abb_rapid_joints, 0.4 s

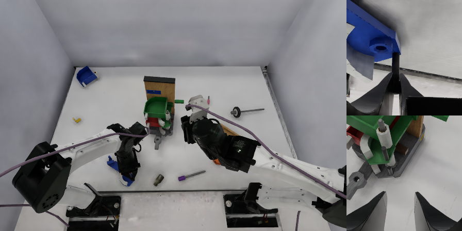R joints 61 64 52 -17 32 18, 236 -52 232, 83 39 -40, 41 -91 -2, 26. L joints -39 85 45 -59 6 -55, 103 163 40, -17 0 -99, 28 -96 -5, 7. Camera -109 9 852, 53 -2 -85, -2 -100 1
T_ROB_R: MoveAbsJ [60.8,63.8,52.3,-16.9,32.3,17.7], vmax, fine, tool0;
T_ROB_R: g_MoveTo 26.3;
T_ROB_L: MoveAbsJ [-39.4,84.5,45.5,-59.0,5.8,-55.1], vmax, fine, tool0;
T_ROB_L: g_MoveTo 6.6;

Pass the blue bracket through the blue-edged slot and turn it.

T_ROB_R: g_MoveTo 26.4;
T_ROB_L: MoveAbsJ [-39.3,80.5,52.7,-68.7,7.3,-54.8], vmax, fine, tool0;
T_ROB_L: g_MoveTo 0.0;
